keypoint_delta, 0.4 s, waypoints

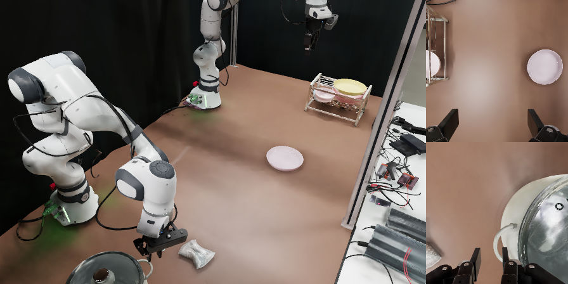R -190 952 659, -15 98 -8, -85 -17 -50, 31. L 461 633 1551, 5 100 -3, -50 0 -86, 88. Camera 1122, 0 60 80, 100 0 0

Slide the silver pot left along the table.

R495515497500500500500500500
